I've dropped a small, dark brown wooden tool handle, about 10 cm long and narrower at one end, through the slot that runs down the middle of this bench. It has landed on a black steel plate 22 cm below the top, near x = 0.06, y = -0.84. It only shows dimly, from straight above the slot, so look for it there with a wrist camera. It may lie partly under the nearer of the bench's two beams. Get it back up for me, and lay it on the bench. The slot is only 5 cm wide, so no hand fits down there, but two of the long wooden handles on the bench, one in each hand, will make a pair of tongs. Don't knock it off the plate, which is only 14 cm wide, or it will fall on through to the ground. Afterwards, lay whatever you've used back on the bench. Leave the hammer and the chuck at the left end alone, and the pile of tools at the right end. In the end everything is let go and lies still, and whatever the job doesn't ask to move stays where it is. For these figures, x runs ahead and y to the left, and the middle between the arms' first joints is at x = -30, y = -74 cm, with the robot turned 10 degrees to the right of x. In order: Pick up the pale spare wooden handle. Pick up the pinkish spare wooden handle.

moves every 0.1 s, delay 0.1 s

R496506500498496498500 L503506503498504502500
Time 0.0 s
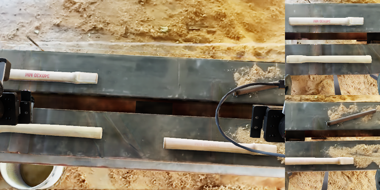C572 R572684300504587549600498496098 L425686307503588548600498496098

R492512499496493497500 L505512507497507504500
R485522499493487494500 L509522513494514507500
R481526499492483491500 L512530517491518509500
R480528499492480490494 L513535520490521511493
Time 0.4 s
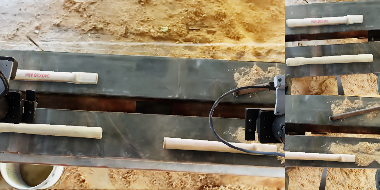C572 R570688300503589545600496501098 L426688309504589546600501491098

R481527500493479489494 L513535520490522512493
R482526501494479488493 L512534519491522512494
R482526501494478488500 L511533519491523512500
R482526502494478489500 L511534518490523512495
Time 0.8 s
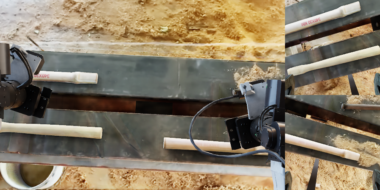C572 R562699298502594533597490524092 L431699316504593536595508469091

R483527502493478489500 L512535518490523513500
R482529503492478489495 L513535517490523513495
R481532503491478489495 L512533517490523513500
R481532503491479489494 L511533517490523512500
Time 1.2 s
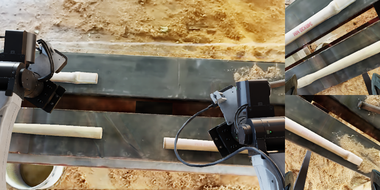C572 R555709297504597525587484547088 L436710322500597526584514448085

R482532502491479489500 L511531518490524512500
R482531502491479489495 L511529519491524512495
R482532502491478489500 L512528519492524512495
R482532501491478489500 L512528519491524512494
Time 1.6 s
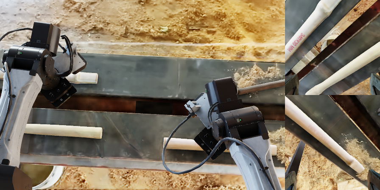C572 R547721297510599514570483569080 L441722329493599515566516426080

R482532501490478489500 L511529518490524512500
R481532500490478489494 L511529518490524513495
R481532500490478489494 L511530516489523513500
R482533499490478489494 L511530515489524513500
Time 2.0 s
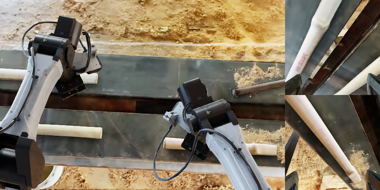C572 R540731296518598506551485585076 L446732337485598510545516412074

R483533498489478489500 L510531515488524513500
R484532498489479490500 L509530512487523513495
R485529498490481490500 L507527510488521512495
R489522498492484492500 L504521503489517510500
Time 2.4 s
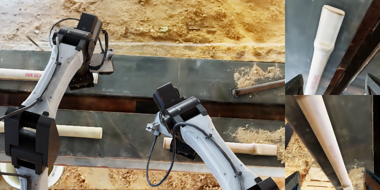C572 R533742296526597501531491595072 L451742345476597507523513403070

R492517498493486493495 L502517499489514509500
R494513499494488494495 L501513498490512509500
R495511499495490494500 L501513498490511508500
R495509499495491495500 L501513494490510507500
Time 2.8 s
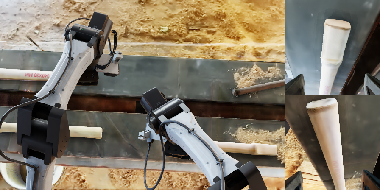C572 R530749295532595499518495598067 L453747349471595507509510401069

R496505500496493496500 L499510492491507506500
R496504500497494496500 L499509492491506506500
R495504501497494497500 L500509493491506506500
R495505501497493497500 L500510493491507506500
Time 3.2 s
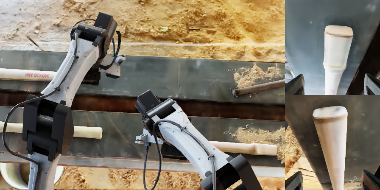C572 R529751295535594498512498599067 L454750350468594506502507400069

R495505501496493496500 L500512491490507506500
R497502501497494497500 L499509490491505505500
R498500501498496497500 L498506490492503504500
R500498500498497498500 L497504489493502504500
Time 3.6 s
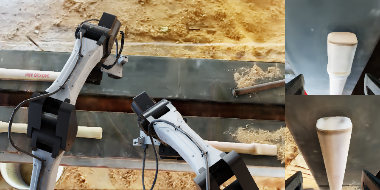C572 R527753295536593497508500600067 L455752351466594506498505400069

R500498500498498498500 L497504488493502504500
R500498500498498498500 L497504488493502503500
R500498500498498498500 L498504488493502503500
R500498499498498498500 L498504490494501503500
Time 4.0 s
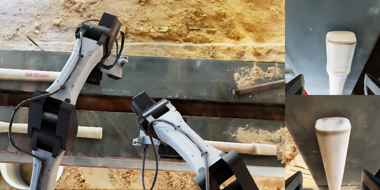C572 R527753295536593498507500600067 L454752351465594505497504400069

R501499497498499498500 L498504492495501502500
R502499497 L499502496
R502499498 L499499498
hold
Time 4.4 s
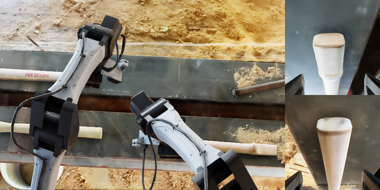C572 R527753295538593497506501600067 L454753348463593500495499400069

hold
hold
hold
R496509502500500500495 L497507502501500500495
R493517504500500500495 L494514503501500500495
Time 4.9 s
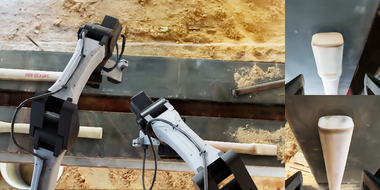C572 R527753295538592497506501600066 L454753348463593500495498400068

R493524504500500501495 L494521503501499500495
R493526505502500501495 L496524503501499500495
R495520504503500502495 L497521504501499500495
R497516501502501502495 L497518503501499500495
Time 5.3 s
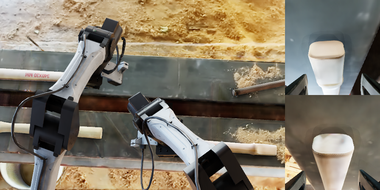C572 R526759296539592496505502600059 L454757348463593500495498400060

R499511499501501501495 L496513502501499500495
R500508498501501501495 L496509501501499500495
R501506497500501500495 L496507501501499500495
R501506496500501500495 L496505501501499500495
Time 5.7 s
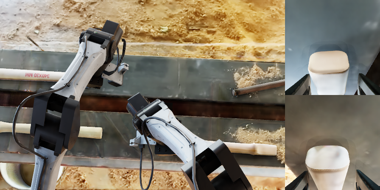C572 R525761297538592497505501600052 L454759349463593501495499400053

R501505496500501500495 L496505501500499500495
R501505496500501500495 L497503501500499500495
R501504497500501500495 L497502501500499500495
R501503498500501500495 L499502501500500500495
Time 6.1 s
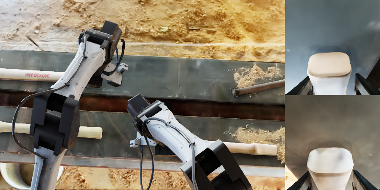C572 R525762296538592497505501600045 L453760349463593501495499400046

R500501499500501500495 L500502500500500500495
R500501500500501500495 L500502499500500500495
R500500499500500500495 L500501499499500500495
R500500500500500500495 L500500499499500500495
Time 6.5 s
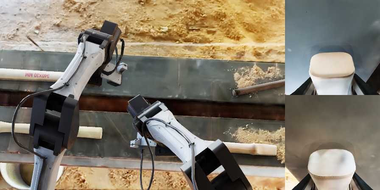C572 R525762296538592497505501600038 L453761349463593501495499400039

R500500499500500500495 L500500499500500500495
R500500500500500500495 L500499499500500500495
R500500500500500500495 L500499499500500500495
R500500500500500500495 L500499500500500500495
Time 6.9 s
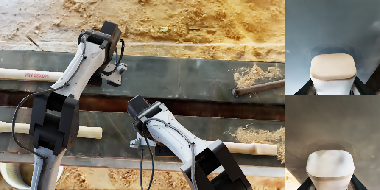C572 R525762296538592497505501600032 L453761349463593501495499400035

R500500500500500500495 L501499500500500500495
R500500500500500500495 L500499499500500500508
R501489500501500500508 L500490500502500501500
R501479500503500499500 L500481500504500502500
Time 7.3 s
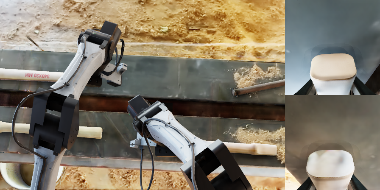C572 R525762296538592497505501600032 L453761349463593501495499400035

R503462500505501498500 L498468500508499503500
R505446500508501498500 L496454500511498505500
R510433503511503498500 L493440503515496506500
R514427505512504497500 L492429507518495507500
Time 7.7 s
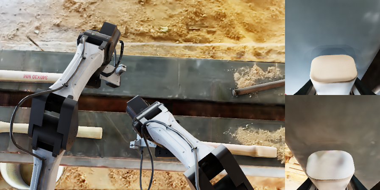C572 R525756295539592499506499600032 L452758348461592502496501400036

R520429503511505496500 L489427505518493508500
R525433501509507495500 L486429503517491508500
R530436499508508494500 L484431504516490508500
R534436499508509494500 L481431503516488508500
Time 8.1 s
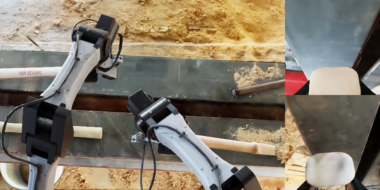C572 R527740296539592506509490599032 L450745349456590510501511401036

R537440499507510494500 L479434502515488507500
R537445497506509495500 L478438500513488507500
R529459497505506496500 L481450498510491506500
R520472497504504496500 L485462497508493505500
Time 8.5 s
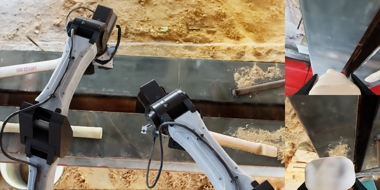C572 R535725297543590506519484597032 L446731351451586514510521403036

R513480498503502497500 L489474496506496504500
R509483500503501498500 L492478497505497503500
R507484502504501499500 L494479499506498502500
R507485502504501499500 L494479499506498502500
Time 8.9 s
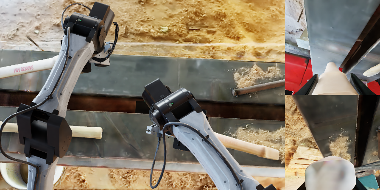C572 R538722295545589505520485597032 L444728350448585513512522403036

R506488502504501500500 L495480500506498502500
R505490502503501500500 L496482501505499501500
R503494501 L497488501504499501500
R501497501 L499494502
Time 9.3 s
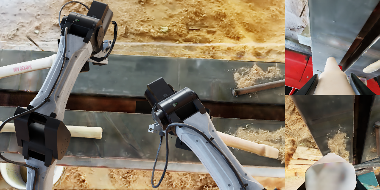C572 R539719296545589507521482596032 L443724349447583515514526404036

L500499502
L501502502
L501502502
L502502502
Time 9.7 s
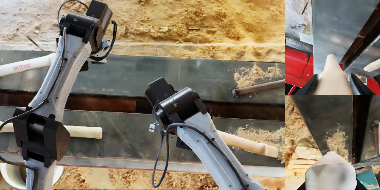C572 R539718296546589507521481596032 L442723349446583516514528405036

L501502502
L502502502
L502502502
L501502502
L501502501
L501503501
L501503501
R491510499501498496500 L501503501
R483518498501497492500 L501503501
R473527497500495488500 L501503500
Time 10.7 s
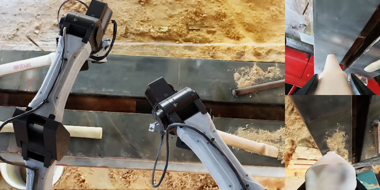C572 R539719296546588509521480596032 L443722350446583517514529405035

R467535496499493485500 L501503500
R469536497499494485500 L501503500
R469534498501495486500 L501502500
R469532499502496487500 L501502500
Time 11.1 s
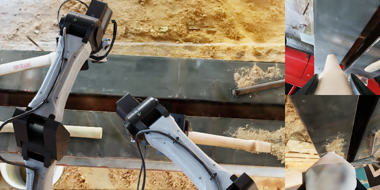C572 R528727294556582512510479597032 L443722350447583517514529405035

R469530500503496487500 L501503500
R466529503501495490500 L501503500
R466528505499495491500 L501502500
R469527505498495492500 L501502500
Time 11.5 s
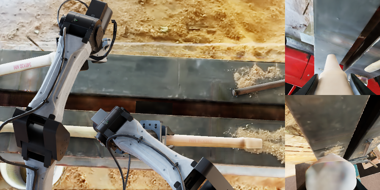C572 R518736294564575517502477597032 L443722350447583517514529405035

R471531503492494497500 L501502500
R472534500487493501500 L500502499
R476530499486493503500 L500503499
R476535498484493509500 L500503499
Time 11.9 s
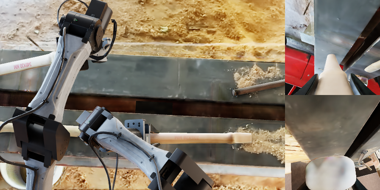C572 R510743297565574517497480598032 L443722350447583518514529405035

R478541496481493513500 L500503499
R482544495482494516500 L500503499
R487546495483495517500 L500503499
R495542494486496514500 L500503499
